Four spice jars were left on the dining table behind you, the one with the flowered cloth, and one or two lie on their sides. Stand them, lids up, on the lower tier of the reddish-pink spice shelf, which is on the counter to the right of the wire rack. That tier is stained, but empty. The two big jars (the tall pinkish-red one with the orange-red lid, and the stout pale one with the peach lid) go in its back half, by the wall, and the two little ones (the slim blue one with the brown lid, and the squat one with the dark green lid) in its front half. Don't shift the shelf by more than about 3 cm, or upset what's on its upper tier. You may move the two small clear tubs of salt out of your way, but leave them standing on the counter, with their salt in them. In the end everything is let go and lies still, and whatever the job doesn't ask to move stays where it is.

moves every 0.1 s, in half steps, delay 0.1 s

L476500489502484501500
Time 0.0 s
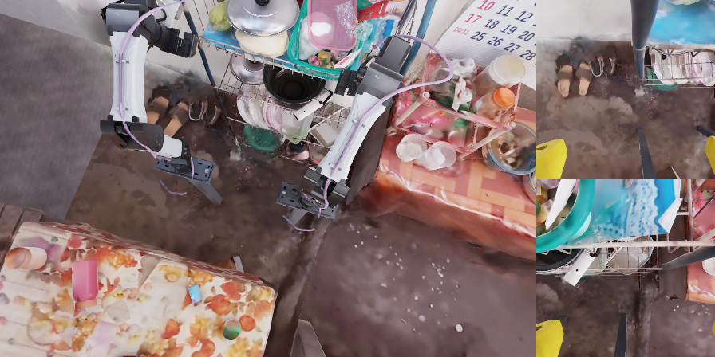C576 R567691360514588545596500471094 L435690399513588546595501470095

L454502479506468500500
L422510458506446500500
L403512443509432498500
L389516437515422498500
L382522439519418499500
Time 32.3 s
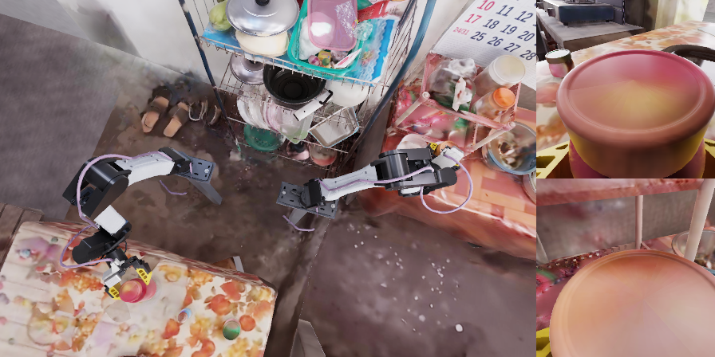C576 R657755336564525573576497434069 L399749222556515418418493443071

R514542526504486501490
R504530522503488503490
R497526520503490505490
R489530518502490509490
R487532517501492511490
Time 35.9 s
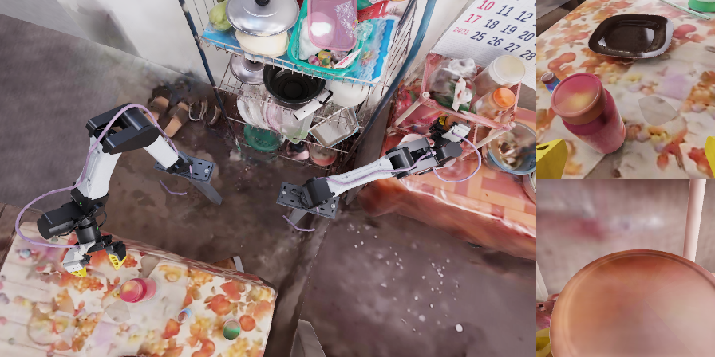C576 R681771374549505587587501451069 L380727239515543411401503485093

R534542542484512512490 L448514608550594484500
R534540542483512510490 L452508618545596487500
R529542539482512512490 L457504629538596491500
R528544534480512511490 L463502637531596492500
R523546529480512513490 L470506629524586494500
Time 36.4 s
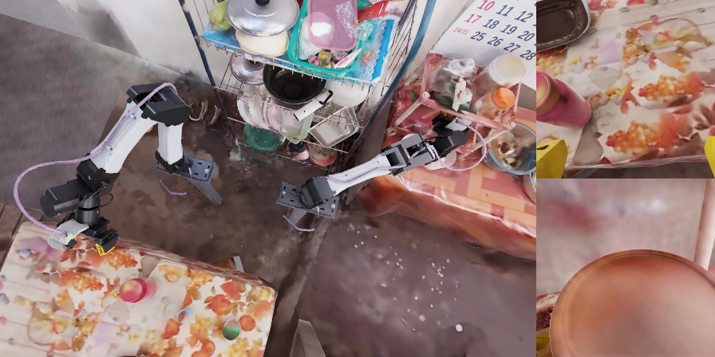C576 R687776384551514585585502448069 L372718259467560427410503544093

R522542527480512511490 L475506617520578495500
R519536524483510508490 L479510586513556497500
R517528521486508505490 L484510558509540498500
R512522516489506503490 L487516534507524498500
R510518511491506502490 L487522519507516498500
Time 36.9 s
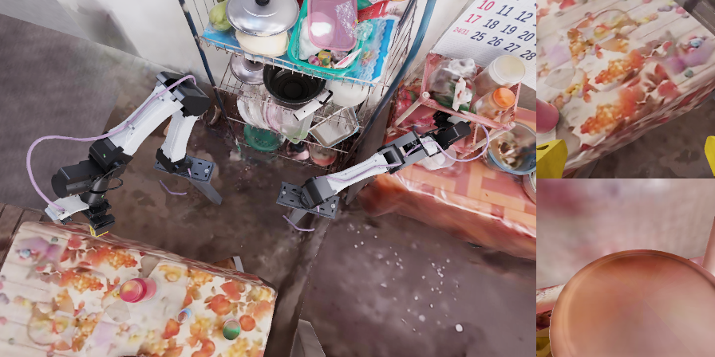C576 R690780389553523582584502445069 L371713272447561442427501568093

R508512508494506498490 L489524511507510498500
R509508506497504497490 L490522508507508498500
R508504508498504493490 L490520508506508500500
R508502508500502492490 L490520506504506499500
R506500508500502492490 L491518504504506499500
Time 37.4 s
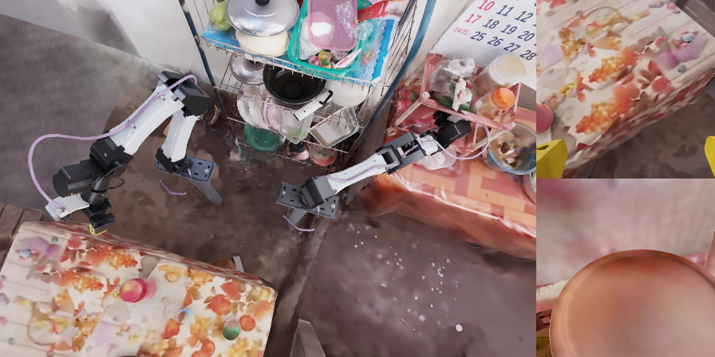C576 R691782390553524581583502445069 L371715274445563445430501571093

R504500507500502494490 L492510500
R503500505 L492500498
R503496505 L495494497
R503496505 L497494497
R503496505 L499496498
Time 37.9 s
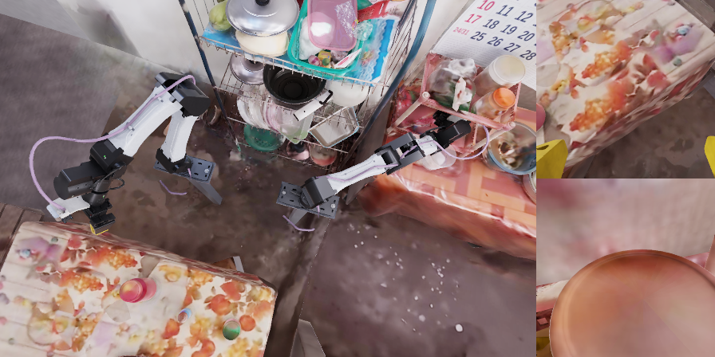C576 R692782390553524581583501445069 L370716275444564447431500572093

R501498502 L499496498
hold
hold
hold
hold
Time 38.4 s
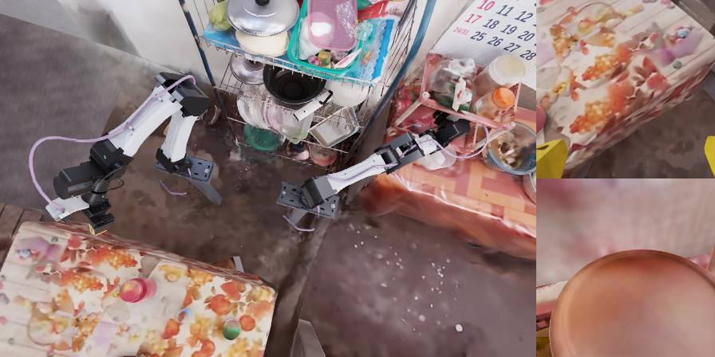C576 R692782391554524581583500444069 L370716274444564447431500572093

hold
hold
hold
hold
hold
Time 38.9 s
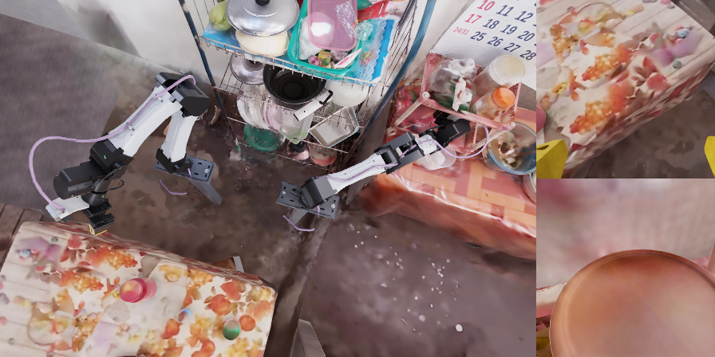C576 R692781391555523581583499444069 L370716274444564447431500573093

R498504499
R499504498
hold
hold
hold
R502496501
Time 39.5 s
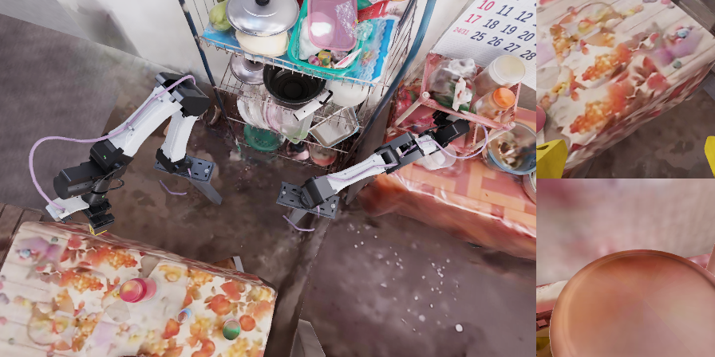C576 R691782391554523581583499444069 L370716274444564447431500573093

R502496501
R502496501500500500524
R502496501500500500524
R502496501500500500521
hold
hold
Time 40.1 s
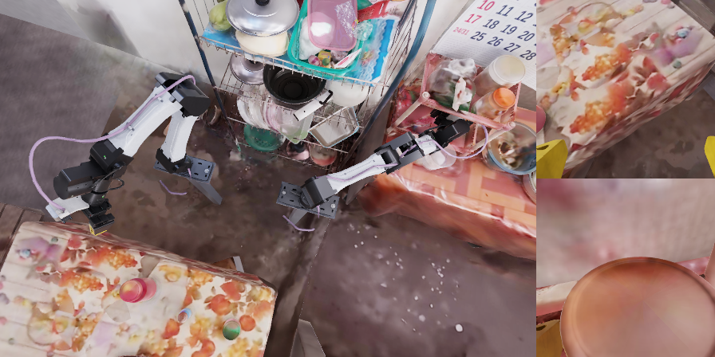C576 R692782391555522581583498444091 L370716274444564447431500572093

hold
R501476502501500498500
R503450505504498493500
R500446494504494493500
R496438482505490491500
R491434479505488489500
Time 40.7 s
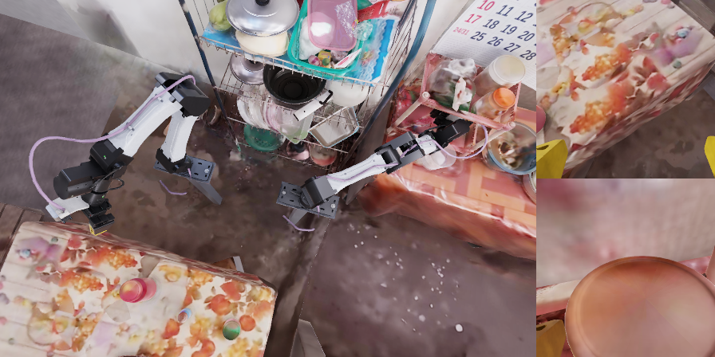C576 R691781391554522581584499445091 L370716274444564447431500573093

R490434475506486487500
R485436471506486487500
R475438469506484487500
R468442465507484488500
R467440462508486486500
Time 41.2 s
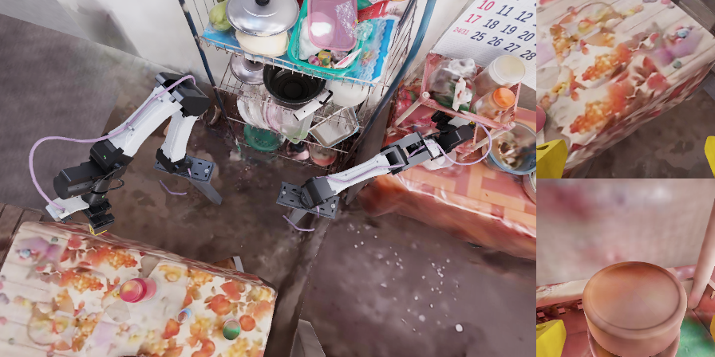C576 R687776384548520585587498451091 L370716274444564447431500573093

R468442458508490486500
R466446456506492487500
R464448455506496487500
R464448455505498489500
R463450453505500489500
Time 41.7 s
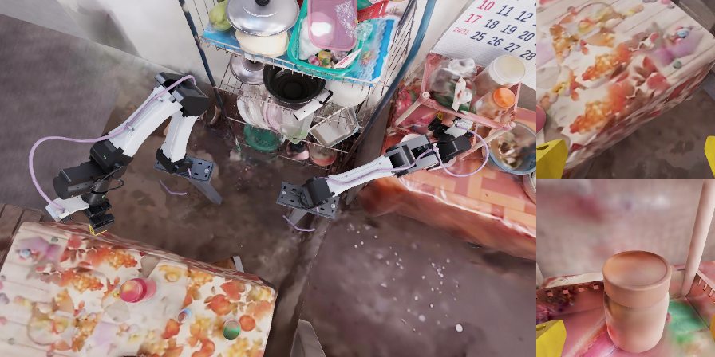C576 R681772374547517586588498452091 L370716274444564447431500573093

R463454453503502490500
R464454451503508490500
R465456447501512490500
R453458438498518493500
R444462425495524497500
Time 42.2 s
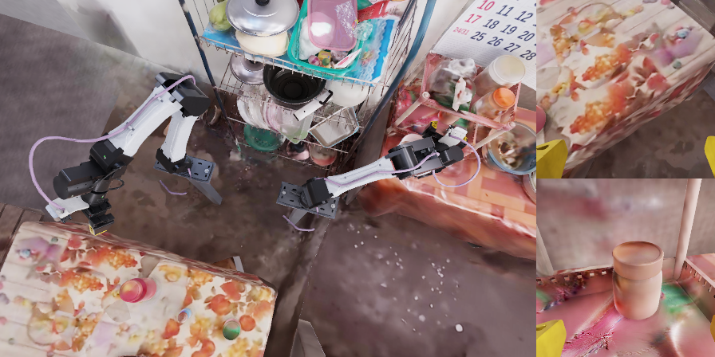C576 R672770363551518584585498448091 L370716274444564447431500573093

R439450426492528506500
R440438432490528514500
R450394464491524512500
R455366490493520512500
R451352497495520511500
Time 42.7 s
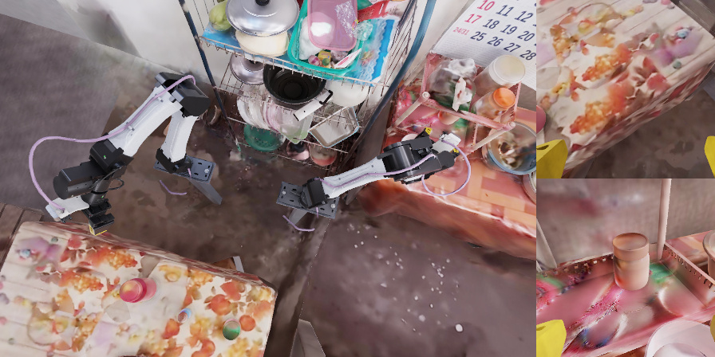C576 R661758353561525575578500437091 L370716274444564447431500573093

R434360501494518515500
R412386489495520519500
R401404475494522523500
R384424463493522525500
R375434458493522525500
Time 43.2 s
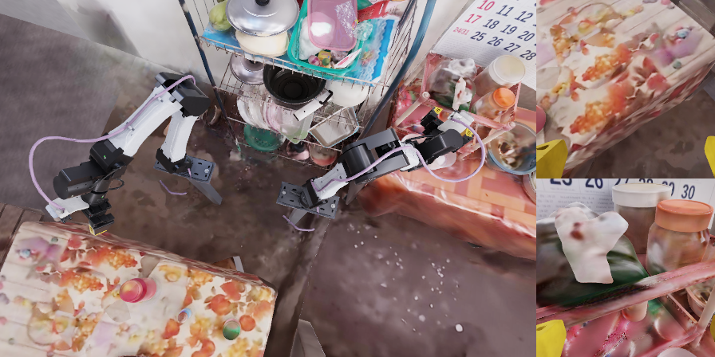C576 R648721353568523569572497430091 L370716274444564447431500573093

R357456455494520523500
R348474455494520523500
R337502458494516523500
R335518460492512523500
R334542464492504523500
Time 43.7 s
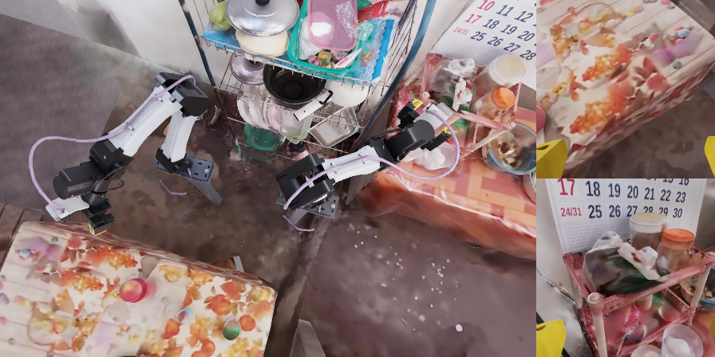C576 R618701347573522564566497425091 L370716274444564447431500573093

R335560466490500520500
R336580477491488518500
R338592486491478518500
R344592504494464515500
R346584519495450511500
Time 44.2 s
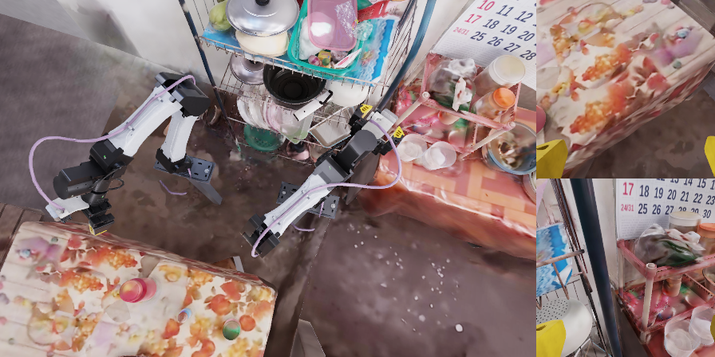C576 R581700344564517575576498435091 L370716274444564447431500572093

R346574533494438509500
R344556541494430507500
R345534537498426506500
R347520531501424502500
R346516510501426502500
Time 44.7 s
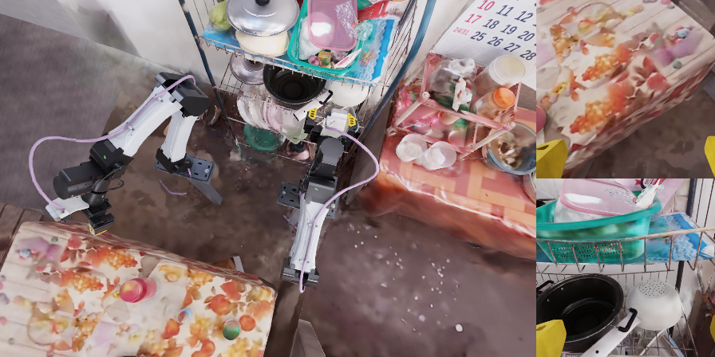C576 R545706352516515598599499484091 L370716274444564447431500573093

R341514499501422502500
R338516479501422502500
R343520466499424502500
R343524445498422501500
R350524433496422501500
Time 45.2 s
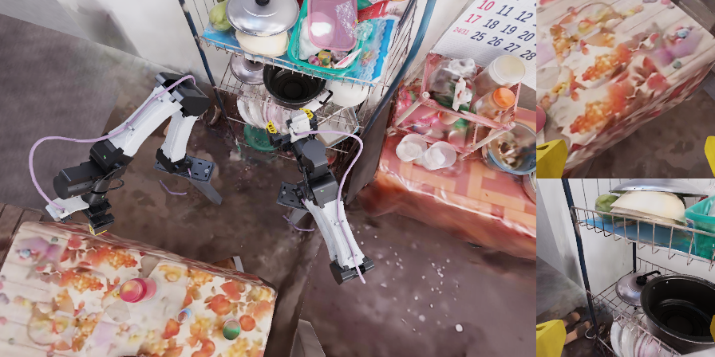C576 R510707348456514589590499544091 L370716274444564447431500573093

R362518413498424501500
R368512396499424504500
R377490378504422509500
R387474372505426514500
R391456375504432516500
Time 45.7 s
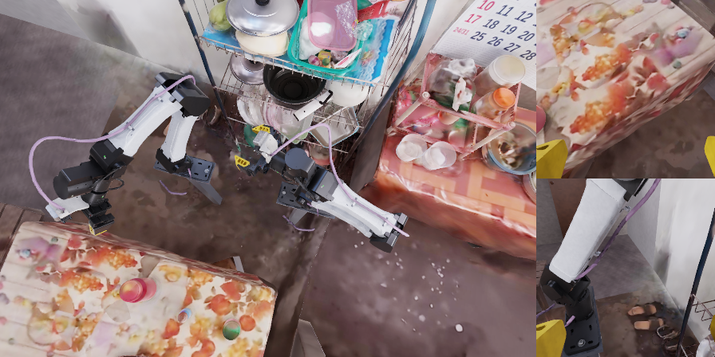C576 R481707326413513548548499588091 L370716274444564447431500573093

R390440377502436517500
R387430381501444519500
R385418380500450525500
R383426373498454524500
R385436374496458524500
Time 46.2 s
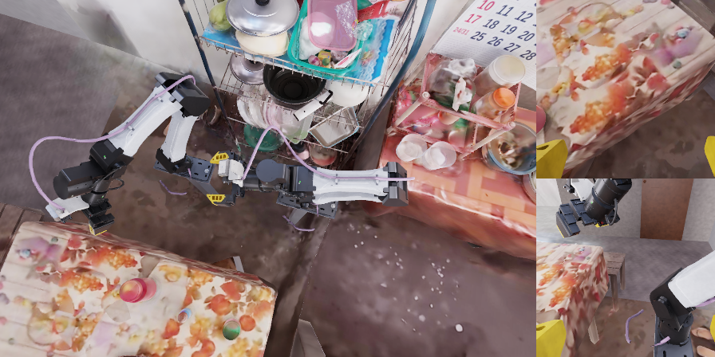C576 R457702298401513503503499600091 L370716274444564447431500573093

R389452375494464523500
R391466375492468523500
R398484371492470523500
R400496372492472523500
R410518372490474520500
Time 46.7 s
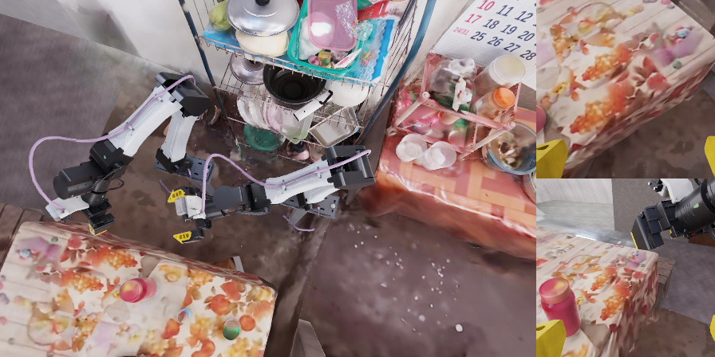C576 R431706268404512474474499597091 L370716274444564447431500573093

R417534376491476518500
R431554378490478516500
R441568379490480514500
R460580388491480510500
R473588400494482507500
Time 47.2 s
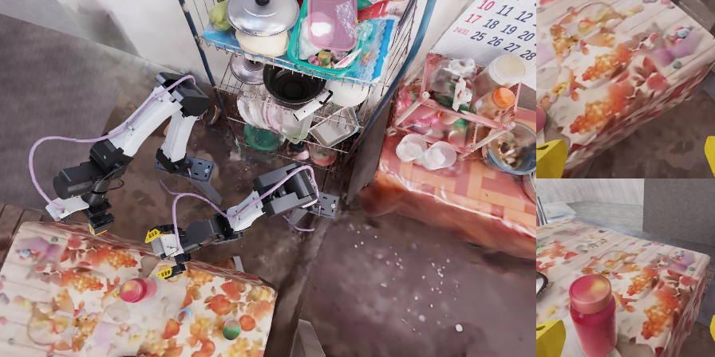C576 R417723245409511461460499592091 L370716274444564447431500572093

R487580426496488501500
R497574443499490498500
R500540469
R500514484
R502500494
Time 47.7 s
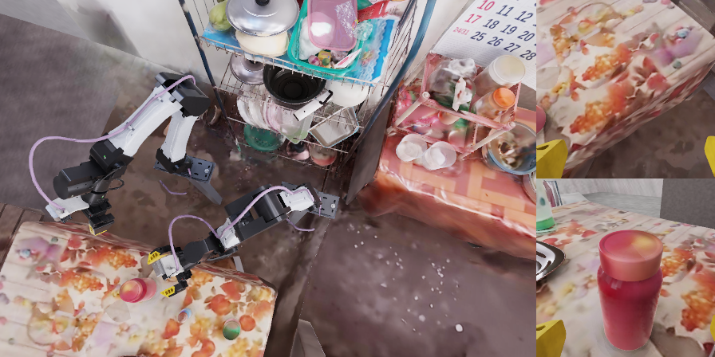C576 R414740233412515454453500588091 L370716274444564447431500572093

R501498496
R503502497
R503506497
R503506497
R503508497
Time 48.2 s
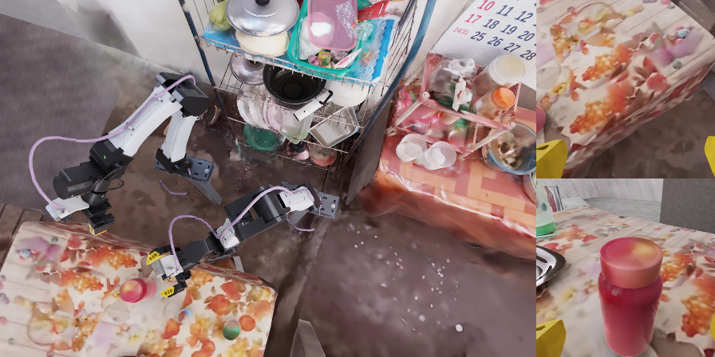C576 R414739233412512454453500588091 L370716274444564447431500572093

R503508497
R503506497
R502504499
hold
hold
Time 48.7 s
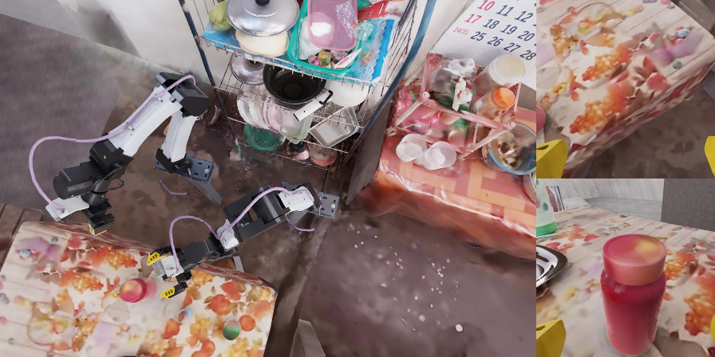C576 R414739232412512453453501588091 L370716274444564447431500572093

hold
R489518493496500499500
R477532486
R461550475495500497500
R453556469495498495500
R451548468497498495500
R450544470500500492500
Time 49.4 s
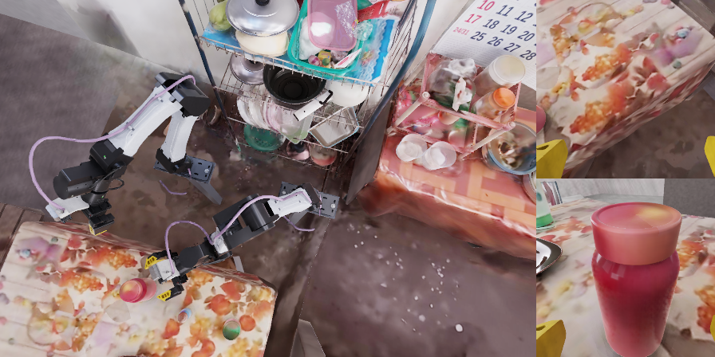C576 R408749228413514453453503588091 L370716274444564447431500572093

R452536471502500492500
R452532471502500492500
R462524479502500494500
R471518486501500496500
R477508492501502498500
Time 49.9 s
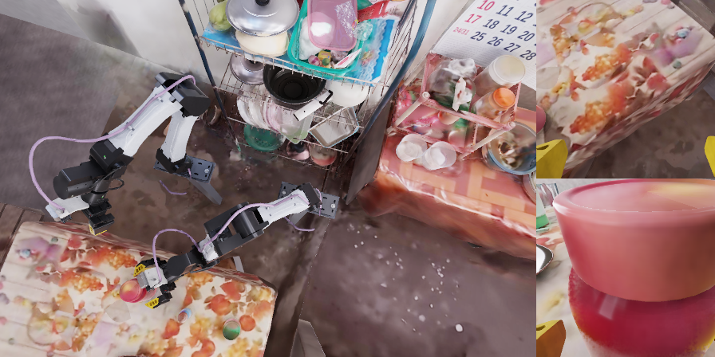C576 R398753222413512453453505588091 L370716274444564447431500572093

R479500494500502500500
R485502496
R492506500
R496514501
R498516501503500495500
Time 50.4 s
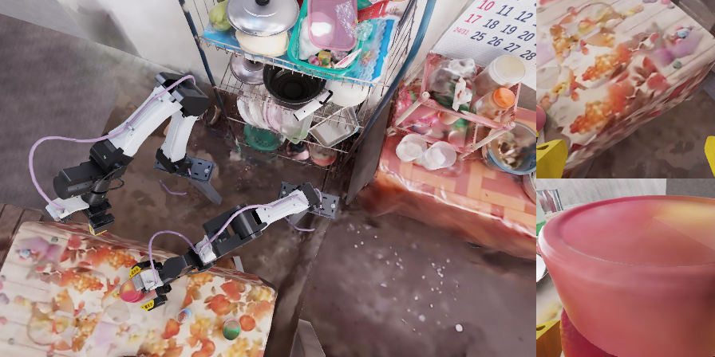C576 R396751221413510452453505588091 L370716274444564447431500572093

R498516501503500495500
R498514501503500495500
R497512503
R497508503
R497502503502502499460
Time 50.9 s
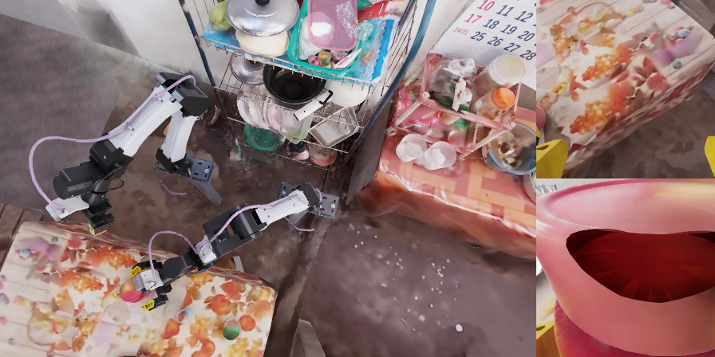C576 R396753221413512452453505588091 L370716274444564447431500572093

R498500501500502500460
R498500501500500500460
R500498500500500500460
R500498500500500500460
R500498500500500500460
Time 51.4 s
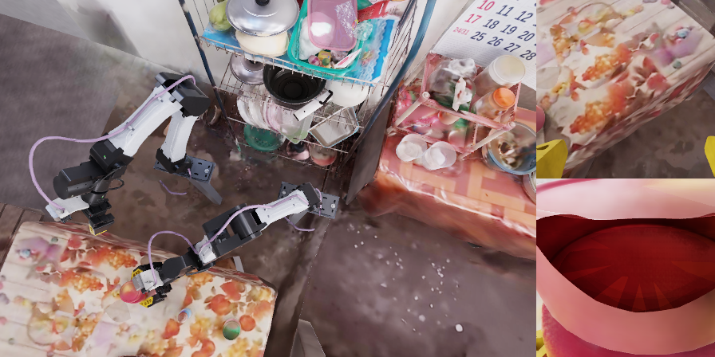C576 R396753221413513453453505588071 L370716274444564447431500572093

R501480502
R503462503
R502448501
R500436500
R500438500
R499440502498500506490
R500440500495500509490
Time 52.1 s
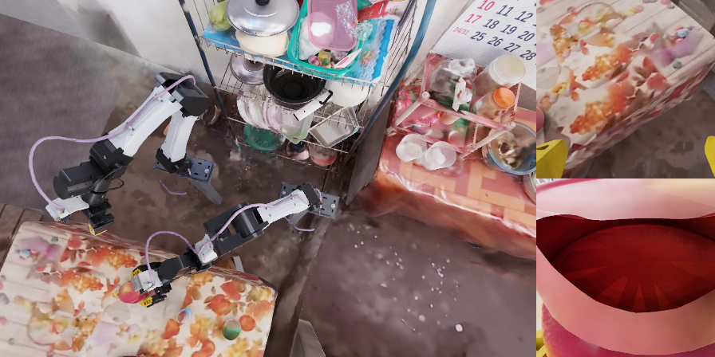C576 R396753221413517453453505588071 L370716274444564447431500572093

R500440500495500511490
R500440500495500511490
R500440500495500511490
R500442500495500511490
R498442499494500513490
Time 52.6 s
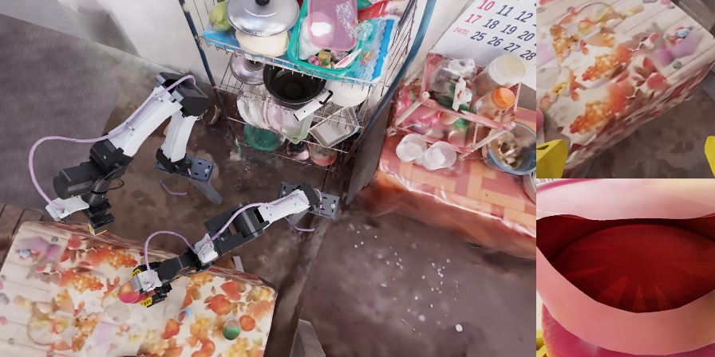C576 R396752222414519453453505588071 L370716274444564447431500572093

R496448499493500512490
R496464499495500511490
R499480498496500507490
R500490500
R500496500
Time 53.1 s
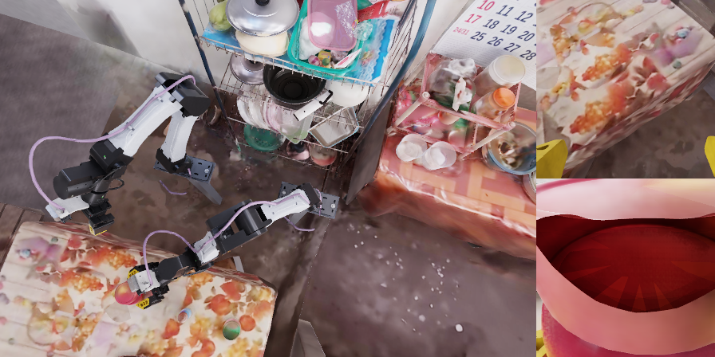C576 R396746221413514453453505588071 L370716274444564447431500572093

hold
hold
hold
hold
hold
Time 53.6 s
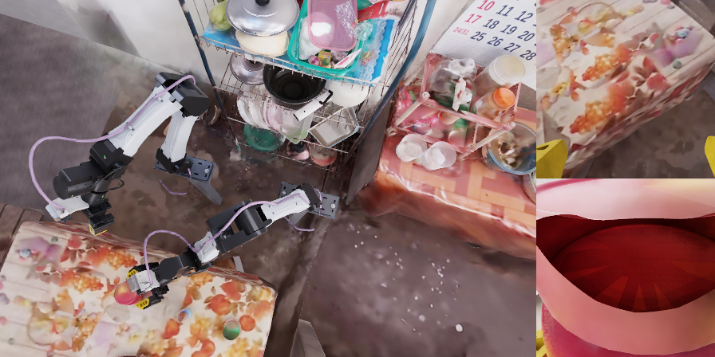C576 R396745221413513453453505588071 L370716274444564447431500572093

R500504500
R500504500
R500504500
R500504500
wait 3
R504490501503500495490
R507476504505500491490
R511436522507502489490
R510396538505506491490
R518362563503508497490
R525352585502512499490
R541378608505516495490
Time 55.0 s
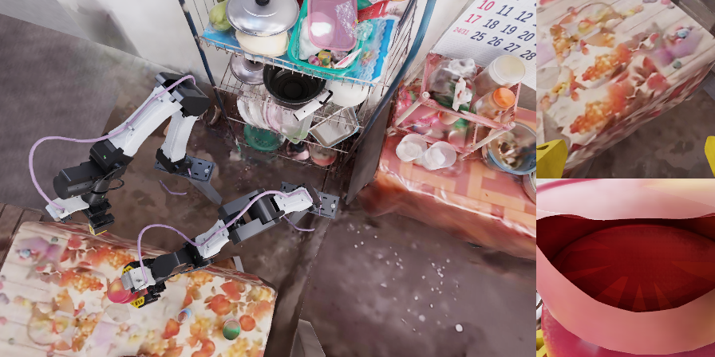C576 R399727227412514455455505589071 L370716274444564447431500572093

R553406618506518491490
R569438620509518488490
R580454619510518484490
R592466620510518484490
R599468618508518486490
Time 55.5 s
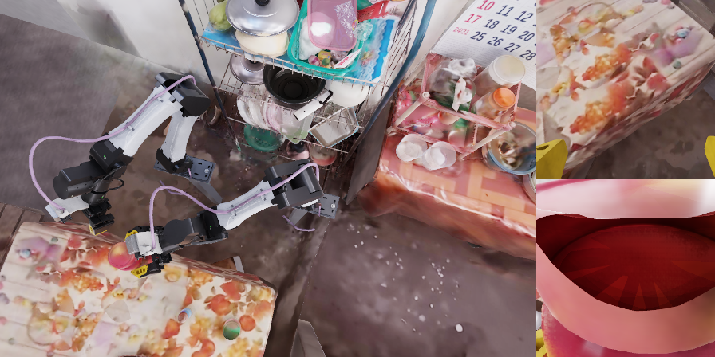C576 R411702251407512466466504594071 L370716274444564447431500572093

R609482618508520486490
R613496617508522486490
R618518617509524484490
R618534617509526482490
R618554617508530479490
